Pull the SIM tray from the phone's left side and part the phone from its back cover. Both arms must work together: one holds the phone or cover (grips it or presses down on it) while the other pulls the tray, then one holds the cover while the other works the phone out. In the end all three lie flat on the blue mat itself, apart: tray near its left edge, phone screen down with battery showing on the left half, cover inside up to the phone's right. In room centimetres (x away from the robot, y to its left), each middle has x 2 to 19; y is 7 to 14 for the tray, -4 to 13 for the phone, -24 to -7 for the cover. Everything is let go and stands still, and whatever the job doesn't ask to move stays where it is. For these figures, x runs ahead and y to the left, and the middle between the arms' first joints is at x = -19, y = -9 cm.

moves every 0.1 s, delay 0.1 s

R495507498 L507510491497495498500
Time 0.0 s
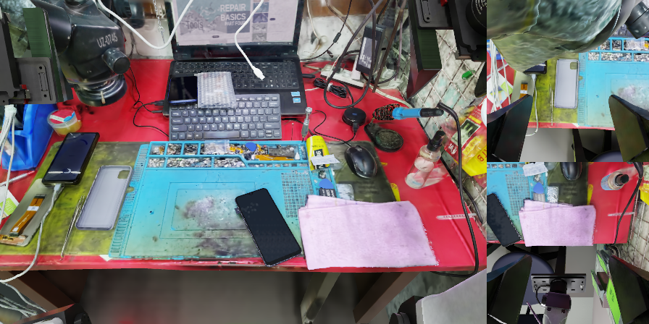C548 R571571339499590544600499504087 L431574340495561579600501506087

R489513497500498500500 L514521483493490496500
R488514496 L516523479493488495500
R485509497505498499500 L514523474493485496500
R484506497508498498500 L512524472493483497500
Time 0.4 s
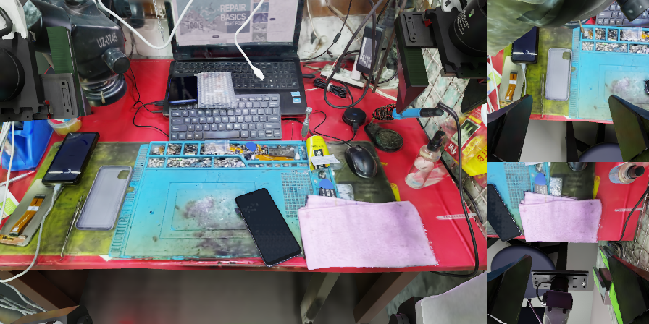C548 R568578338497592538600501507087 L438581335493566574599498511087

R486505497509499498500 L511524473493484497500
R485507498509499498500 L511527473493484498500
R485510500509499498500 L510529473494484499500
R486509501508499498500 L509525476495486500500
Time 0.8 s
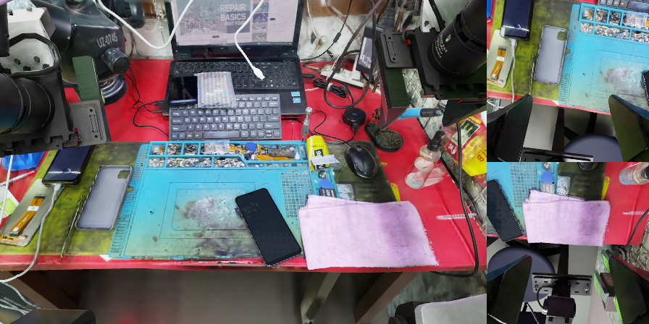C548 R562583335496591541599499511087 L445589328488572568598498519087

R485511501509499499500 L510526480494485498500
R483512501510499499500 L511527485493483496500
R486509501509499499500 L508523489494485497500
R484510501510499500500 L510523494491483494490
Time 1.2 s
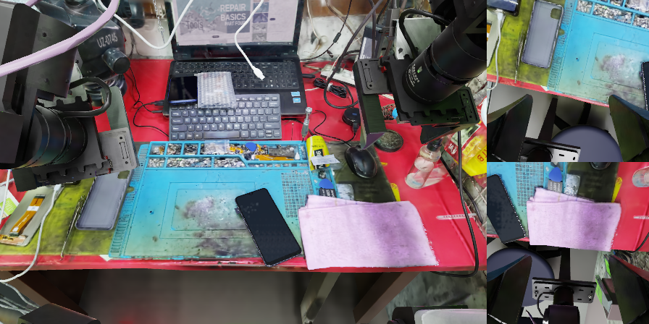C548 R557591333494591542599498516087 L452597322486576563596496527087

R482513502512498500500 L512524500488481492490
R476521499512497501500 L517527504485479490484
R473522499513496501500 L520525505485479489489
R473521502514497502500 L522518505487478488484
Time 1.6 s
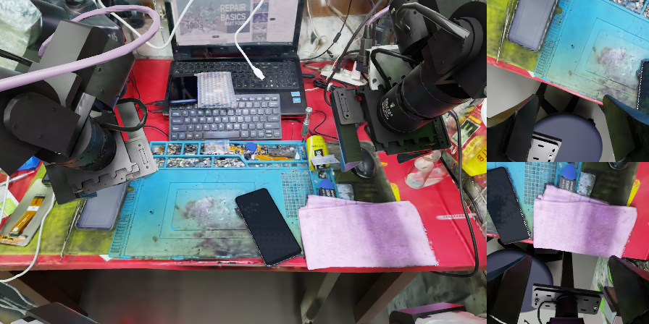C548 R550600330492589545597498523087 L458607323481586547590496544068

R472521504514497503500 L524513505489478488489
R481510507513499503500 L519506502492483490494
R480510508513499503500 L519509501491483491489
R478512508513499504500 L521512501490481491490
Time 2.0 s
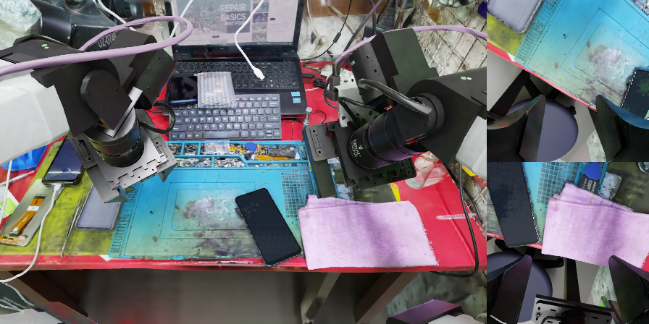C548 R543609328488586550596497528087 L465612325481591536579493560054

R481509505511499504500 L518508500491485493494
R480511505510499504500 L519512500490484494490
R477512506511499505500 L520512500489481494490
R480509505510499504500 L517509499490485495493
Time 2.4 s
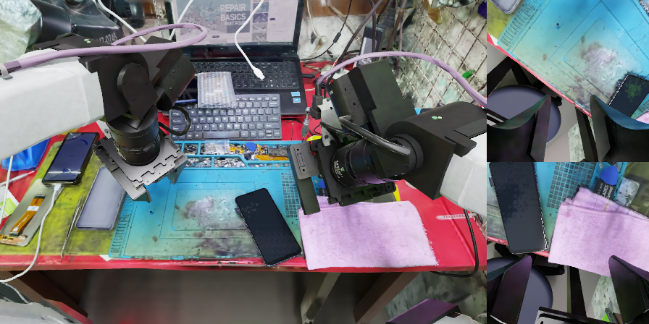C548 R536618326483584552594497535087 L472617328482595524567494574038

R479512504509499504500 L518512499489483495500
R476512506509499505500 L520513499489480495500
R479509506508499505500 L517509499491484497500
R478514504507499504500 L518513502490482496500
